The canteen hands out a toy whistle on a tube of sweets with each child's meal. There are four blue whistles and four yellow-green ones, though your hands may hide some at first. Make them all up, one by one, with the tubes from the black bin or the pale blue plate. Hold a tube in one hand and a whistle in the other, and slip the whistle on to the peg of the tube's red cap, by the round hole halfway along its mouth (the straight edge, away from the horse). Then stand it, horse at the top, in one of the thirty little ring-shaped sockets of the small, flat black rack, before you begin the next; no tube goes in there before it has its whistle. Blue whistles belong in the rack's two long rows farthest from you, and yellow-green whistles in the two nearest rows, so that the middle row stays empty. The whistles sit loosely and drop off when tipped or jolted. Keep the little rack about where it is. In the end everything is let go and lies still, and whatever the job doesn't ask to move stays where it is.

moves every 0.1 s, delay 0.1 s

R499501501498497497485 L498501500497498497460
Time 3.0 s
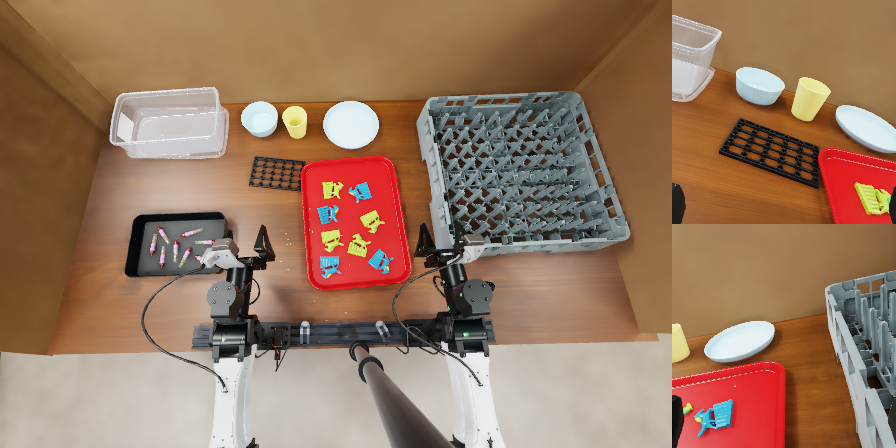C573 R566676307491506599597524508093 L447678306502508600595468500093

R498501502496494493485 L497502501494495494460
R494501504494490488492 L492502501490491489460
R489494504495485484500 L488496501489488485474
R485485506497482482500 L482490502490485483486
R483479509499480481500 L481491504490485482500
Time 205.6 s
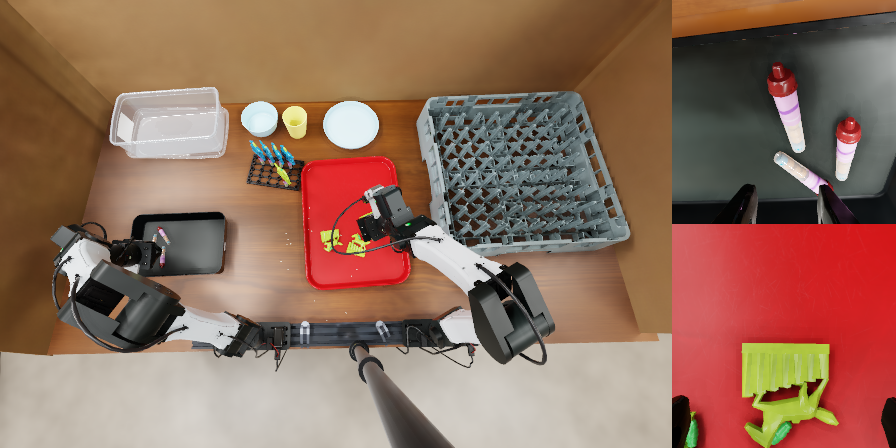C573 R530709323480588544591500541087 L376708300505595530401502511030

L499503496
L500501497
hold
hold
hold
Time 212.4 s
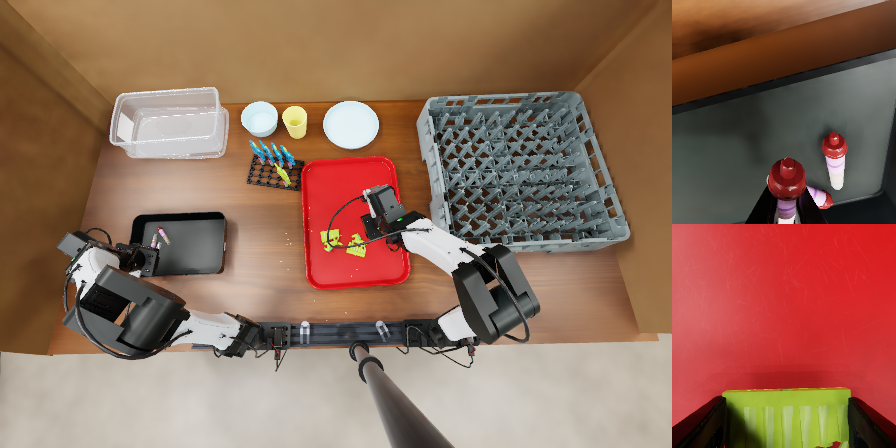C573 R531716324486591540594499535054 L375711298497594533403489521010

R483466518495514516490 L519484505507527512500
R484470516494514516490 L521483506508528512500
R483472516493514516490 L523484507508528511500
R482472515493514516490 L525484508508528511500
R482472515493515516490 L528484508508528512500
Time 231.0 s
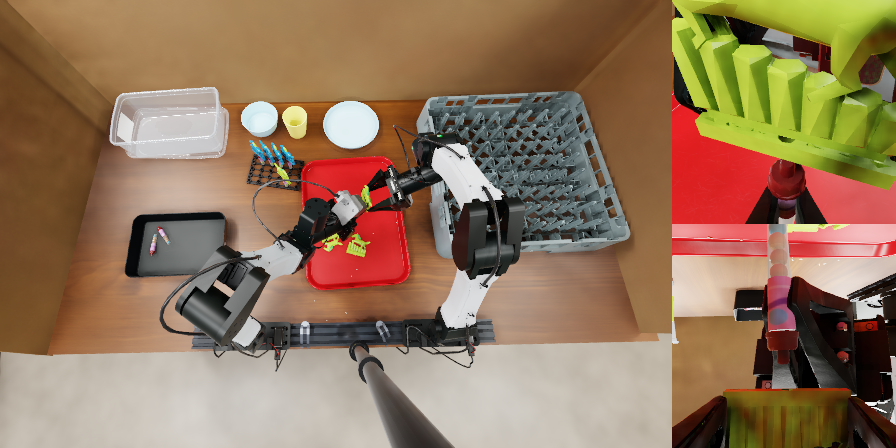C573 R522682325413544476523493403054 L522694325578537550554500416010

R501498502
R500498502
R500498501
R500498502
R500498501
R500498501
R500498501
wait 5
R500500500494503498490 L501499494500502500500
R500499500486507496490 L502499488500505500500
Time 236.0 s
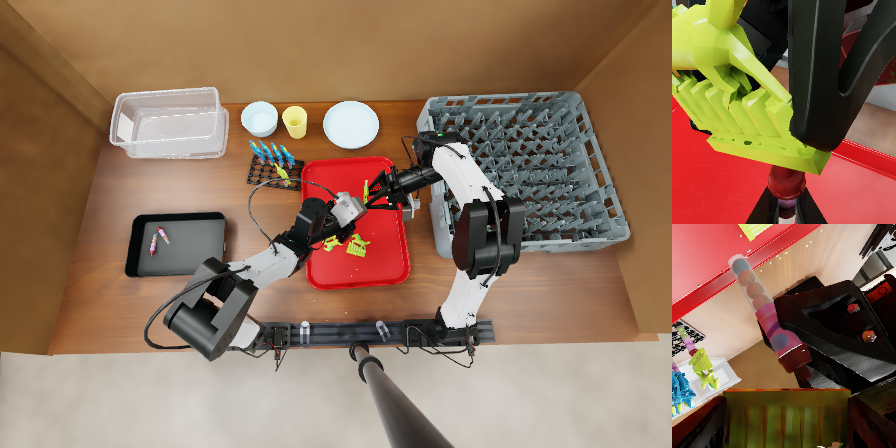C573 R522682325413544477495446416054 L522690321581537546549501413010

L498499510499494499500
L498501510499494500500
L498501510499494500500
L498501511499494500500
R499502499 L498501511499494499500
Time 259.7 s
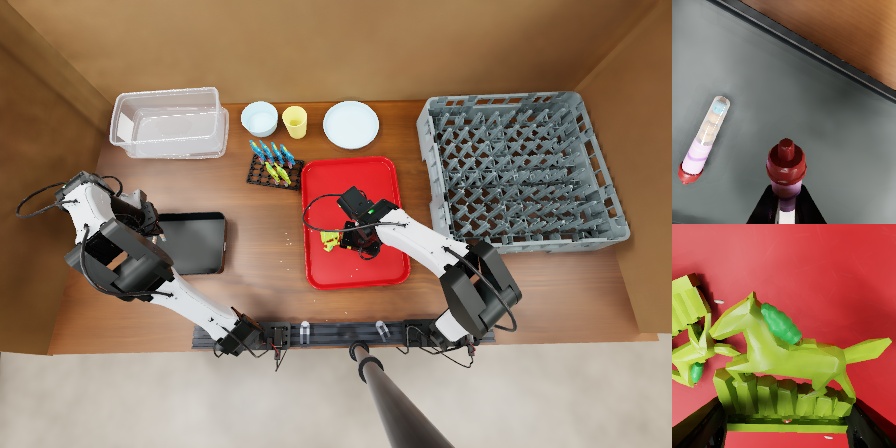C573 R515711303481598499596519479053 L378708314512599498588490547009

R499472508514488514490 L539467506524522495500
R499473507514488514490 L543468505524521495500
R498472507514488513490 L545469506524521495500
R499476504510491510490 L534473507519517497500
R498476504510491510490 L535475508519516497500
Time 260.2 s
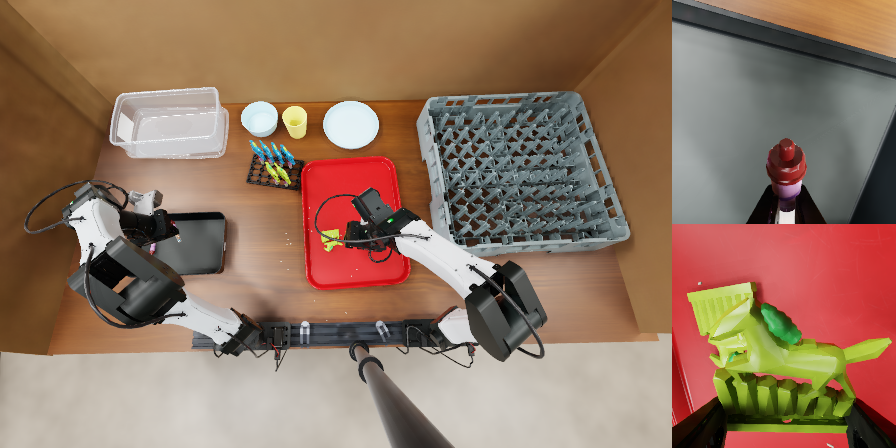C573 R514706305466593511594535496053 L393701312523596516594474523009

R498476506511491511490 L540477508520516497500
R499477506510492510490 L540477506518515497500
R498476505511492511490 L542475508519516497500
R498475505511492511490 L544477508520516497500
R498476504510492510490 L544479506519516497500
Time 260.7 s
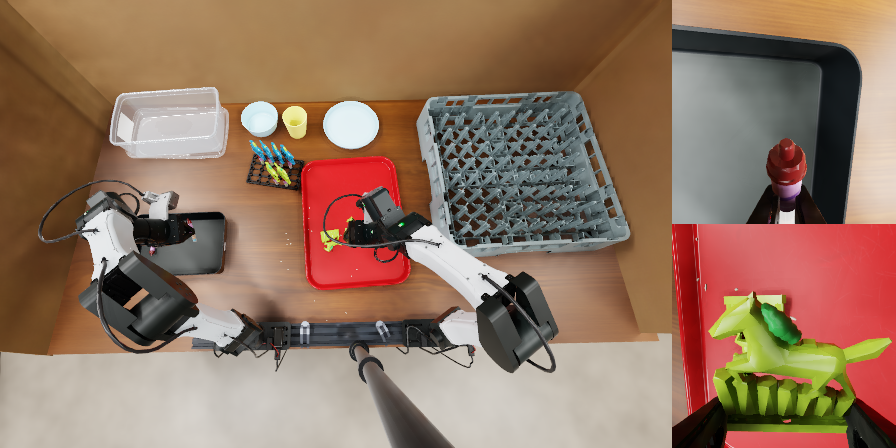C573 R514702307455588516589544508053 L406698312531591527594466504009

R498475505511492511490 L545478506519516497500
R497475505511491511490 L546478506520516497500
R498476504511491511490 L546479506519515497500
R497475505511491511490 L547480505519515496500
R497475504511491511490 L549481504519515495500
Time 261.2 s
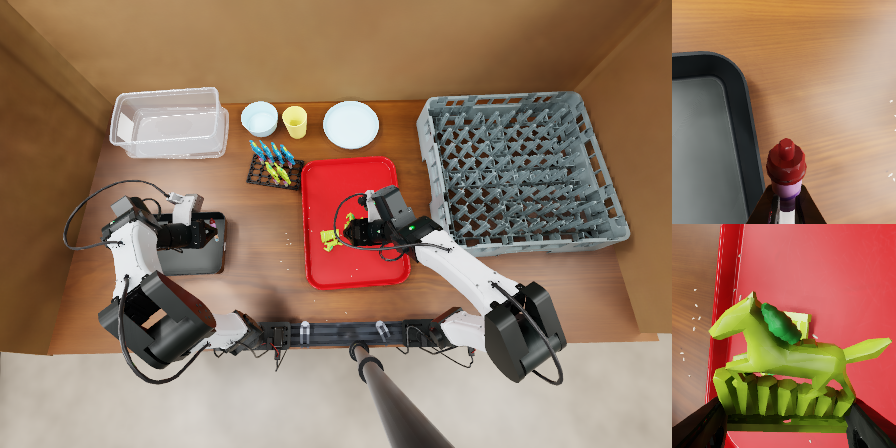C573 R513698309445581521583552520053 L422695311541584535591463483009

R497475504511491511490 L548481503518515495500
R497475503511491511490 L549481504519515495500
R497475503512491511490 L550481504519515495500
R497475503512491511490 L549482502518514494500
R497475503512491511490 L549482501517514493500
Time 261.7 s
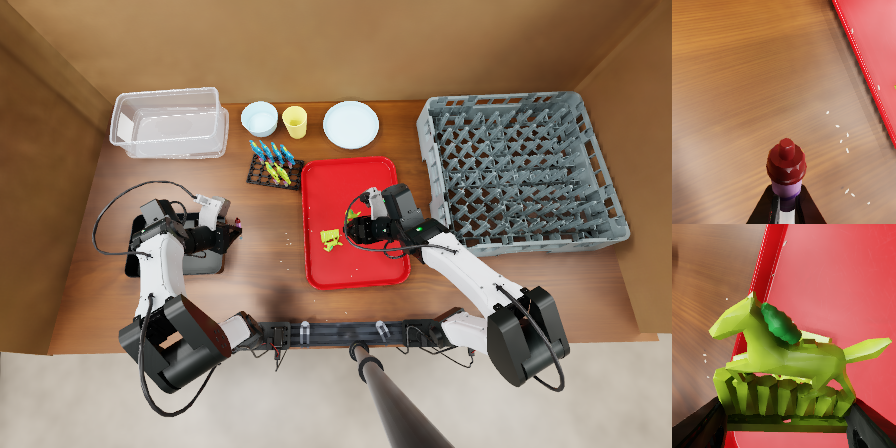C573 R512695311436573524576557532053 L438694311550577541586463464009

R496475502512490511490 L550483500517514493500
R496475502511491510490 L548484499515513493500
R496475502511490511490 L549485498515513492500
R496476502512490511490 L550485498515513491500
R497479501511491510490 L546486497512512491500
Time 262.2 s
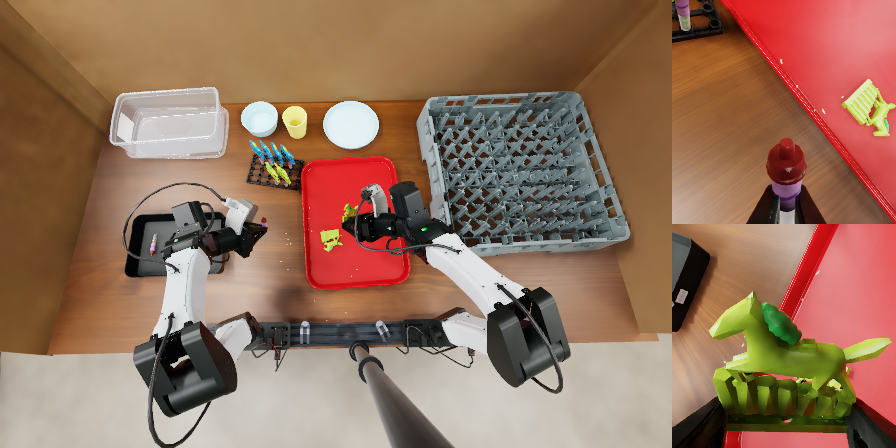C573 R511691314426562525566560545053 L455692311560566545576470443009

R497481500510490510490 L546487496511512490500
R496481501511490511490 L548488496512513490500
R497484501509491510490 L542489494510512491500
R496487499509490510490 L542489493510513491500
R496487499510490511490 L544490495512515491500
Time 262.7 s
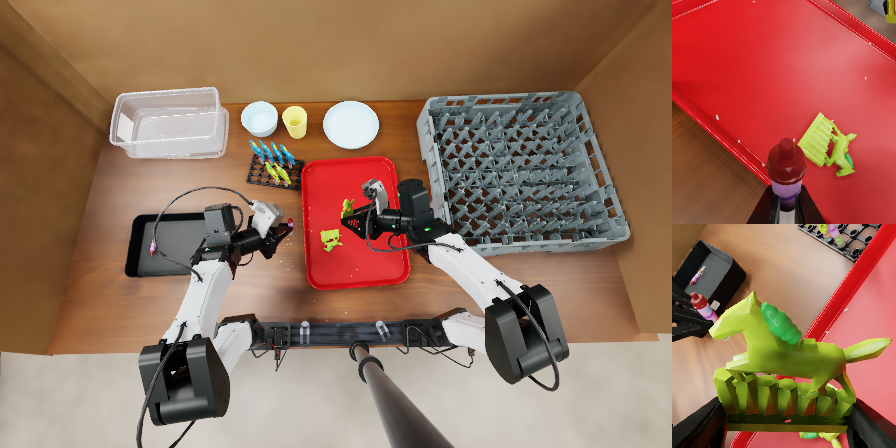C573 R509686316416548526553560560053 L473692312572553544562478425009

R497488498508491509490 L537491493509513492500
R496490497507491509490 L536495492507514492500
R495489500509490510490 L537497494509515493500
R497491499507492508490 L530497493507513494500
R497492497506491508490 L527499492506513494500
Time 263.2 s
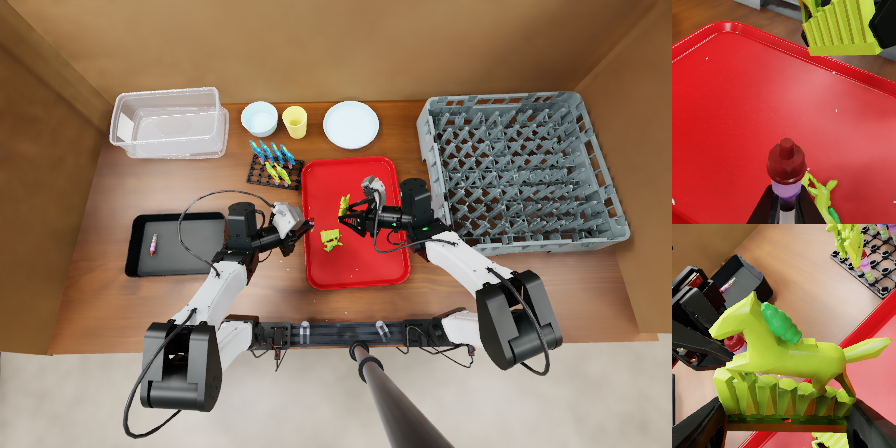C573 R507684318409535522539557572053 L487691313582540540548489413009

R497491498508491508490 L526497495509513494500
R497491499507492508490 L526498494508514494500
R497494498505493506490 L522500493505512495500
R497494497503495505490 L518499495504510496500
R497495498503496504490 L516499496503508497500
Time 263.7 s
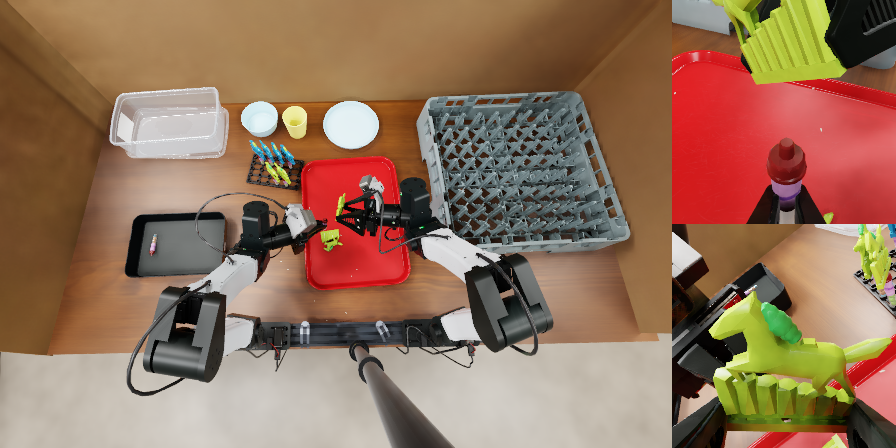C573 R505683318405525517528553580053 L495693313589532533536496407009

R497495498502497503490 L514497497503507497500
R496495498501497503490 L514496498504506497500
R496495499501497503490 L513495499504506497500
R496495498500497503490 L513496498503506497500
R496495497500497502490 L511495498502506498500
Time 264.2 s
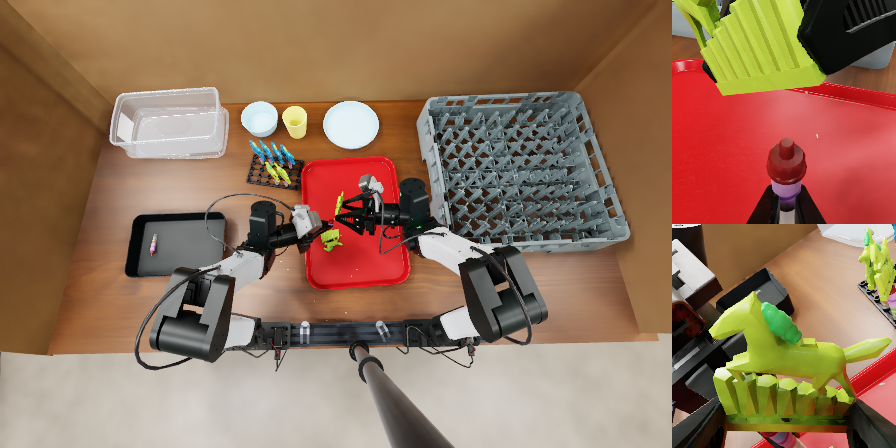C573 R504683319404522517526550583053 L499695314590530530532498405009

R497493497500497502490 L509492498502505498500
R497493497 L508490499503504498500
R497492497 L507489499503504498500
R497492497 L507489500503504498500
R498492498 L506489500503504497500
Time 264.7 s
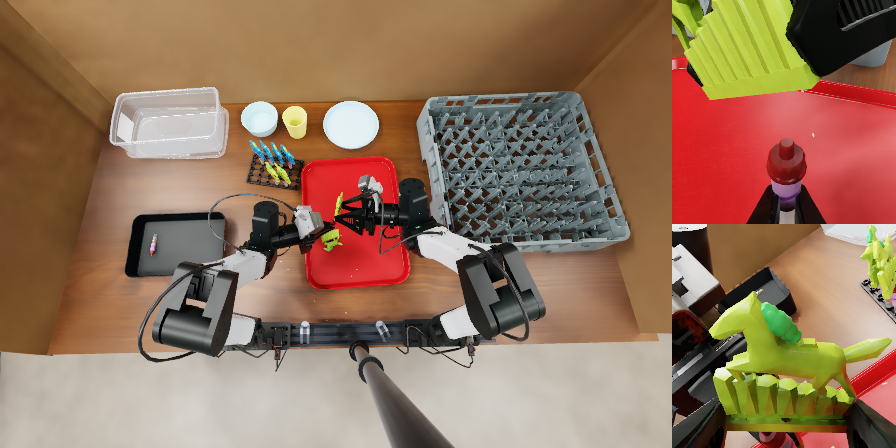C573 R503684319403521515524551583053 L500696313591530529531498405009

R498493499 L506489500503504497500
R499493501 L505490501503503498500
R499493501 L504492501502502499500
R499494502 L502494501
R499494502 L501496500
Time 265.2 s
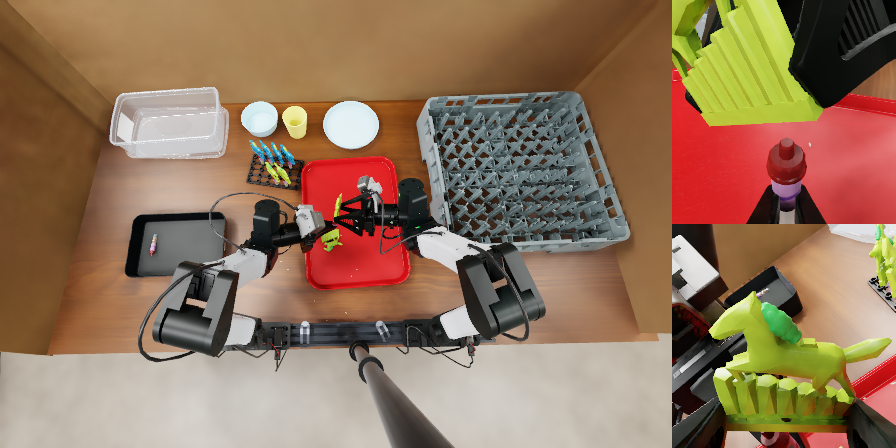C573 R503684318403521514523552582053 L502694313592528527528499404009

R499494502 L500498500
R500494502 L500498500
R500494502 L500498500
R500496502 L500498500
R500498501 L500498500
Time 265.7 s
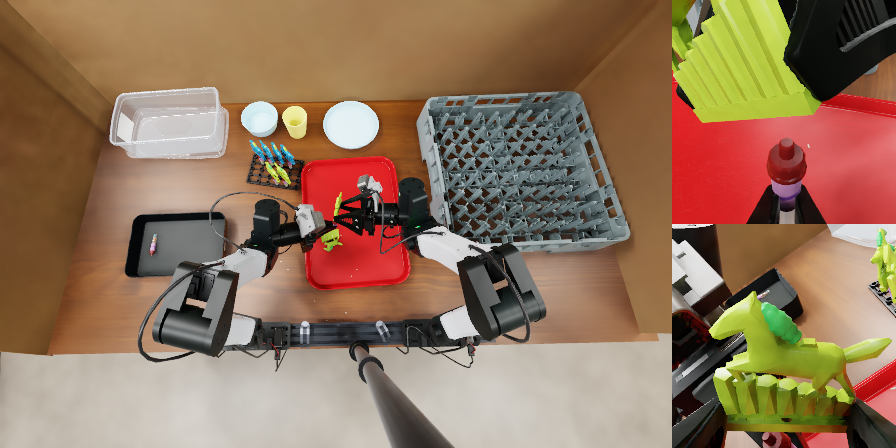C573 R503682318403520514522551583053 L502694313592528527528499404009

hold
hold
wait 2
L500498503
L500496504
L501493506
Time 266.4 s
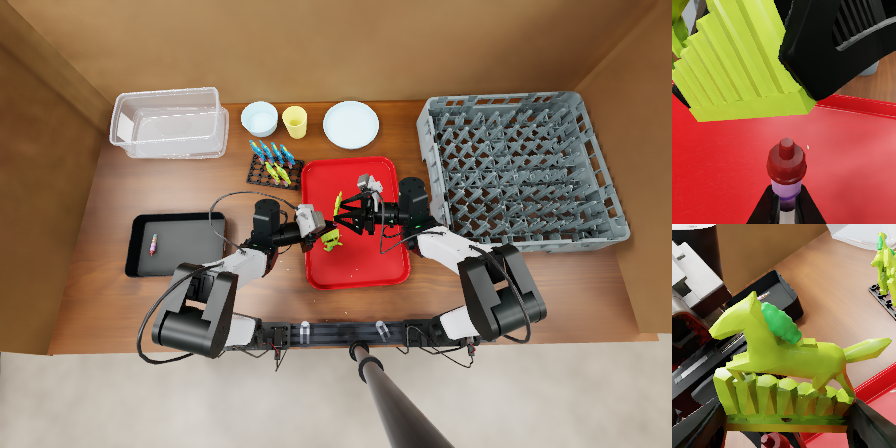C573 R503682318403520514522551583053 L502693313592528526528499404009

L501493507
L501495507
L501497507
L501499507
L501499508
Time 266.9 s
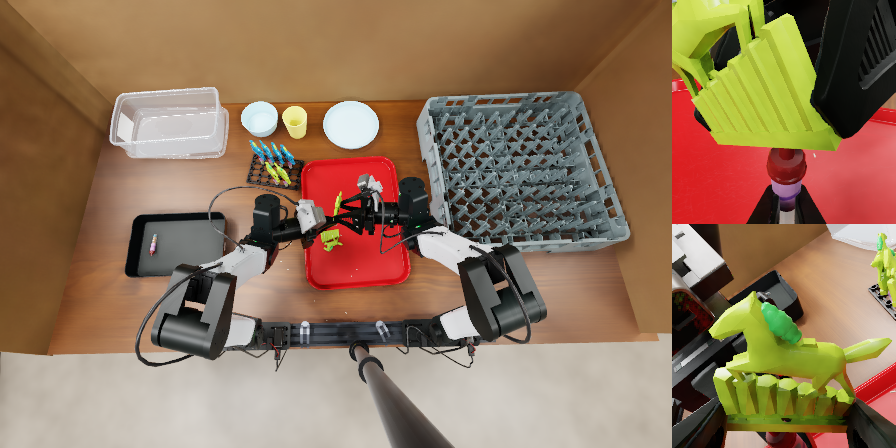C573 R503682319403520514522550583053 L502691315592528527528499404009

R500502500 L501500508
R501504499 L501501509
R501504499 L501501509
R501504498 L501501508
R501504498504499499490 L501500507
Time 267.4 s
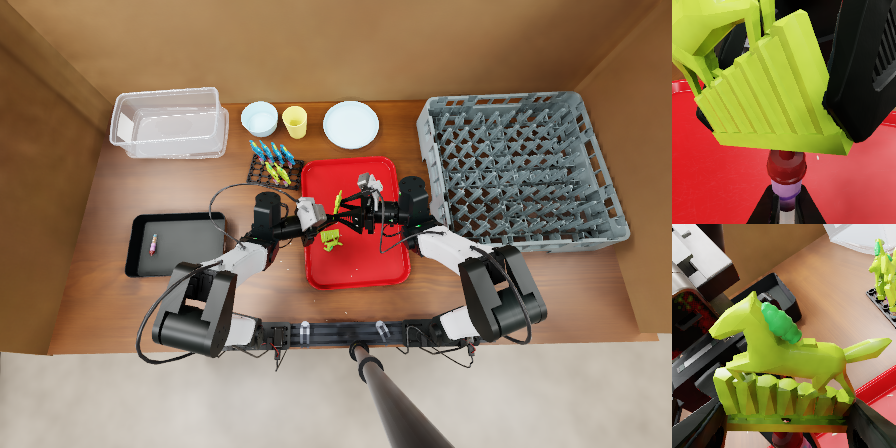C573 R503681319403519515523550584053 L503691316592528526528499404009

R501504498510498498490 L501500507
R501504498515497497490 L501499506
R501504498518496497490 L500499506
R500504498519496497490 L500498504
R501505499520496497490 L500498504
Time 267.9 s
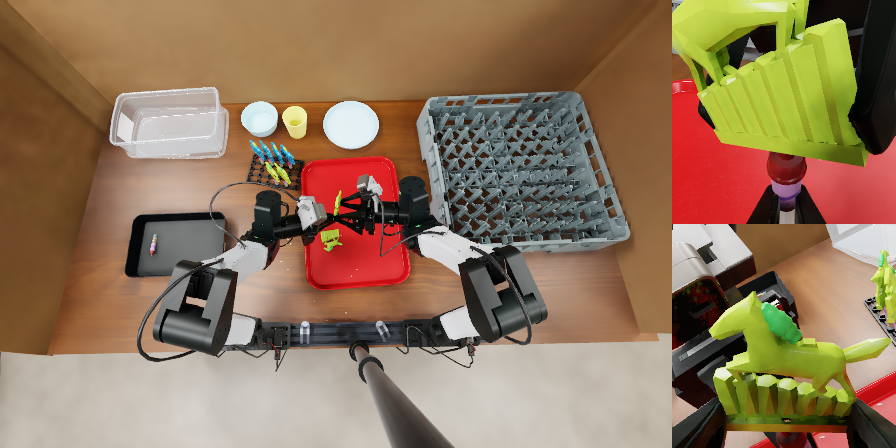C573 R503681319403519514521538590053 L503691317592528526528499404009

R501505499520497497490 L500498504
R501505500520497497490 L500497503
R501505500520497496490 L500497503
R501506499520497496490 L500498502
R501506500515498497490 L500498502
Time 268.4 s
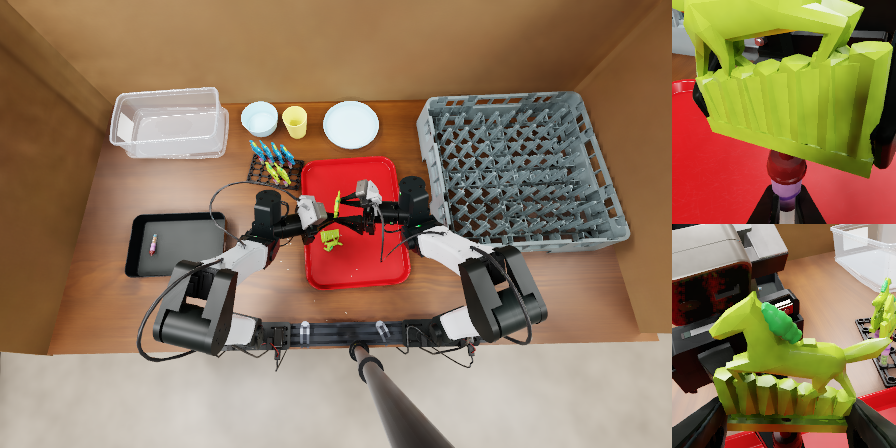C573 R503680319403519514517515598053 L503691317592529527528499404009

R501506500509499498490
R501507500504500498490
R501507500 L499502498
R501507499 L499502498
R501506499 L499502498
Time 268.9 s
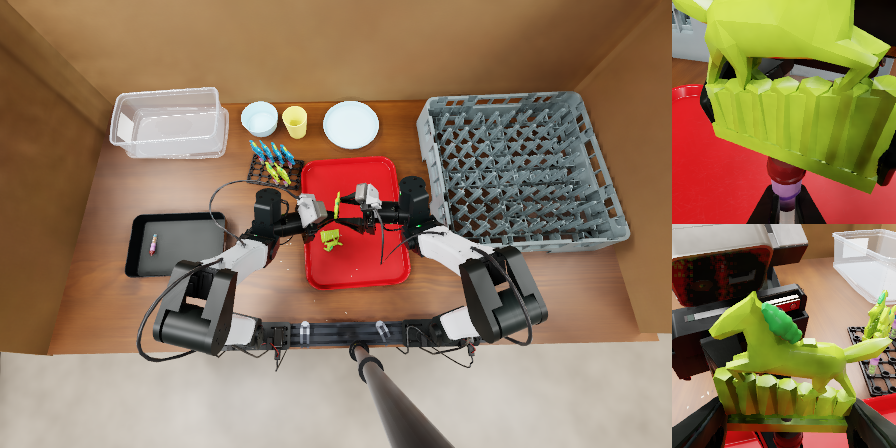C573 R503680319403519514515504599053 L503690318592528527528500404009

R500506499 L499503498
R501506499 L499503498
R500506499 L499503498
R500506499 L500503497
R501506500 L500503497
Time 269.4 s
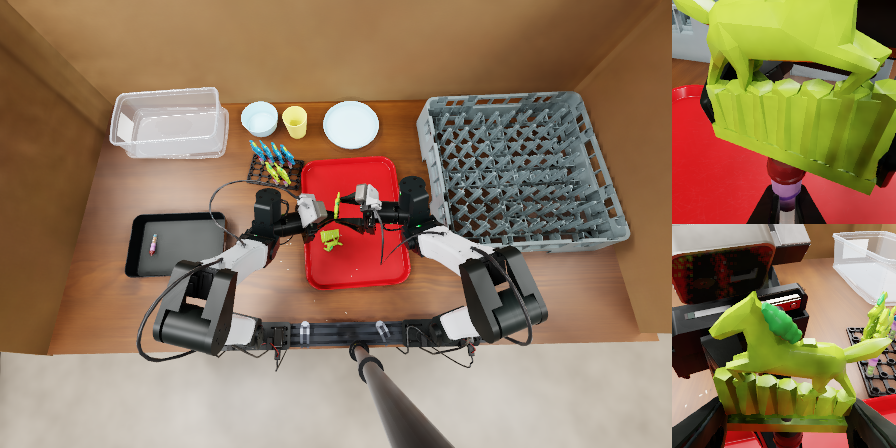C573 R503681319403519514515503599053 L503690318592528527528500404009

R500505499 L500503498
R500505500 L500502498
R500505500 L499502498
R500504500
R501503501
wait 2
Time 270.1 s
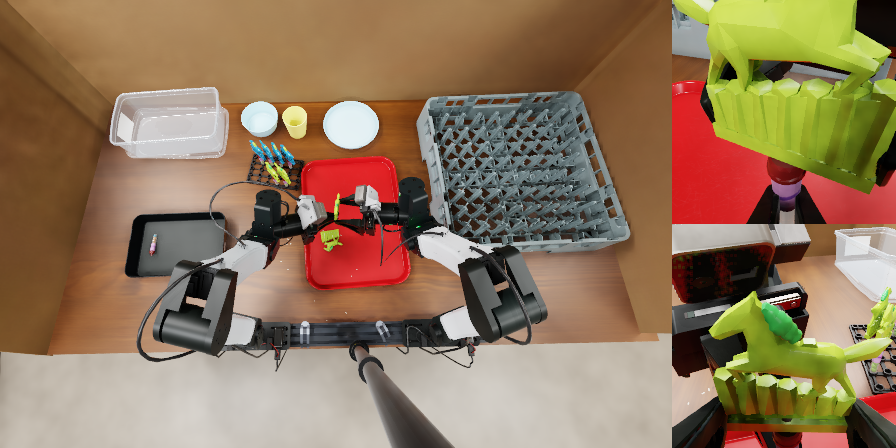C573 R503681318403519514515504599053 L503691318592528527528499404009

R501501501500500500515
R501501501500500500515
R501500501500500500511
R500493500
R499491500503499501500
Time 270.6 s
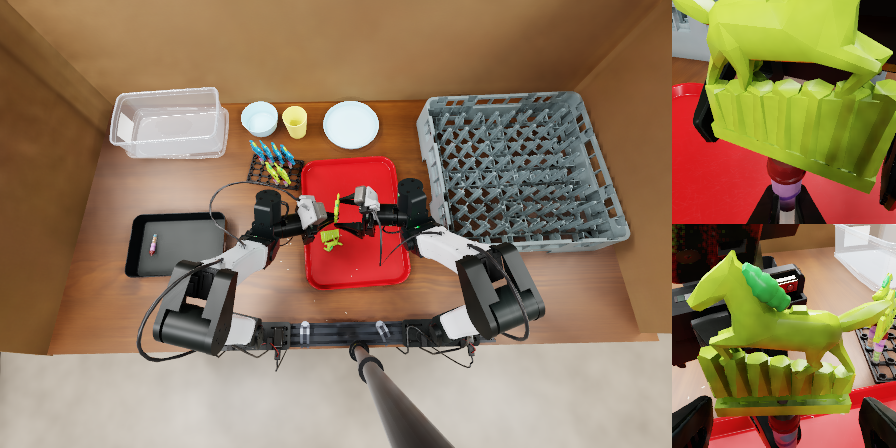C573 R503684318403521514516506599067 L503690318592528527528500404009

R499491500503499501500
R507490500503499501500
R514489499503500501500
R525485497504499502500
R534483495504499502500
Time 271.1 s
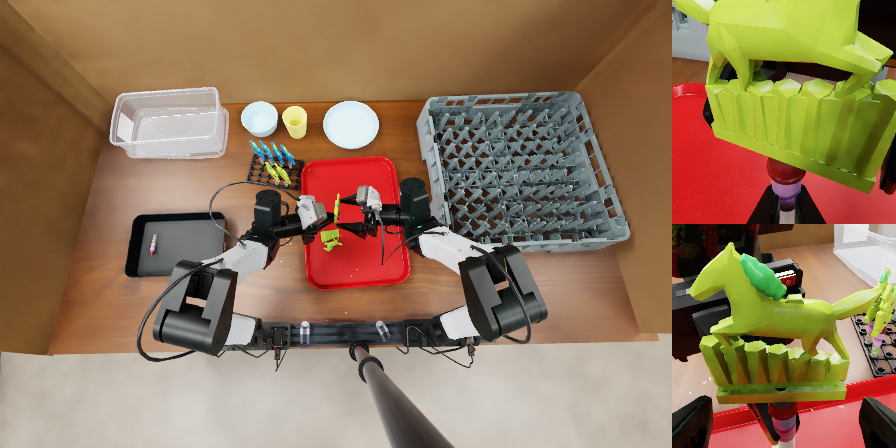C573 R505684318404522515517507598067 L503690318592528526528500404009

R538481491504498502500 L497499500500498500500
R538477490505496503500 L494498500500496500500
R525479491507495503500 L494498499500496500500
R510479497511495504500 L488498499500493500500
R501480501512495503500 L482498500499490500500
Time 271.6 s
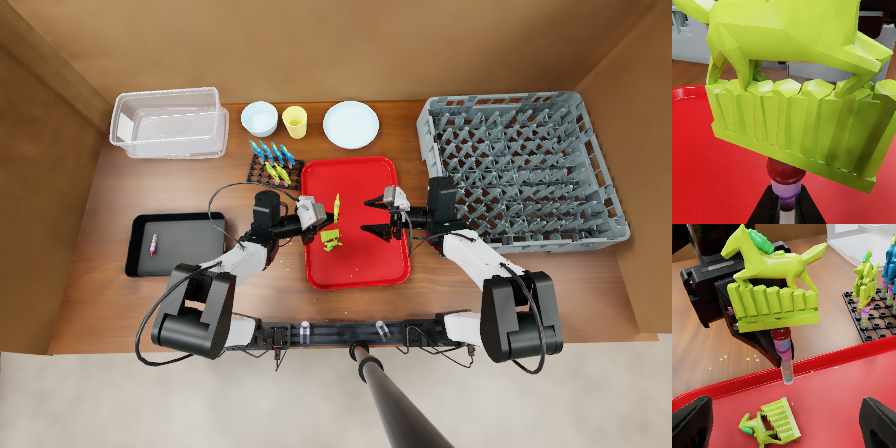C573 R519682315404524516519514597067 L503689317592527527528500404009

R500482502508497503500 L474498502499485501500
R500483503507498503500 L469498505499482501500
R500483504506499503500 L462501510498479501500
R500486503504499502500 L456504515498476501500
R500492502 L467505512498482501500
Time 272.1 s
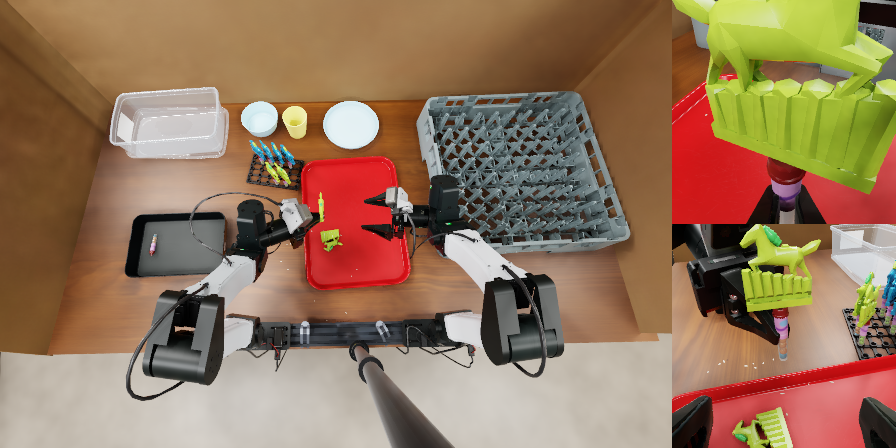C573 R519678315403520514515505599067 L492687318586527544545501411009

R501497501 L468507514498482500500
L465509517498481500500
L469510515497483500500
L468515517496482500500
L466518520496481500500
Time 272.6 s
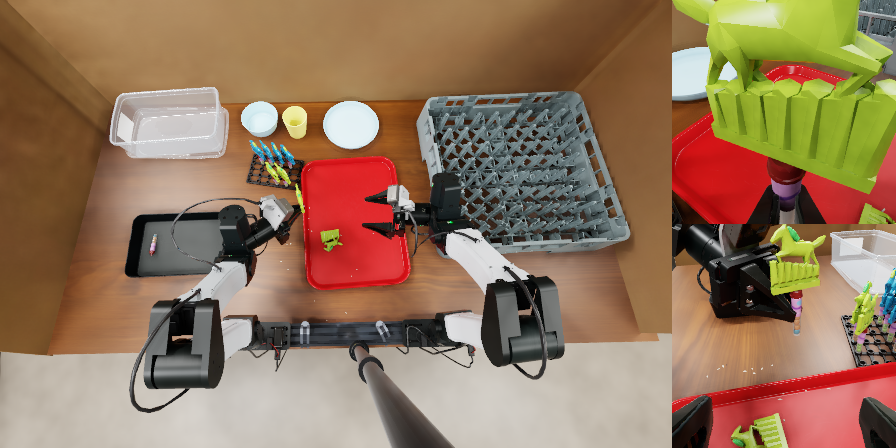C573 R520677316403519514515504599067 L480687324576526560561502421009

L470519516495483500500
L469521518494483500500
L467521522496481500500
L471520519496483500500
L470521521495482500500
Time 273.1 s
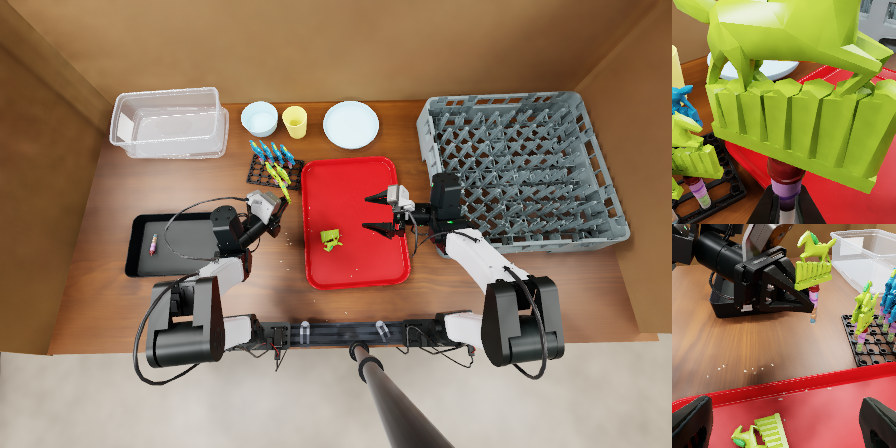C573 R520677316403519514515504599067 L470691331564526573575503434009

L467520526496480500500
L470518523497482499500
L469516528498483500500
L469516531499484500500
L472514528499486500500
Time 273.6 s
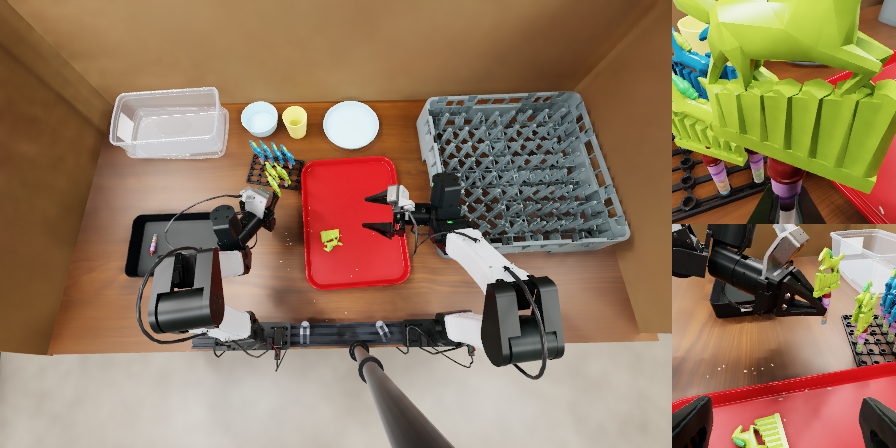C573 R520677316403519514515504599067 L460698340549528583586501449009

L476515524498489500500
L479513522499493500500
L480512522500494500500
L483511519500496500500
L487509515500497500500
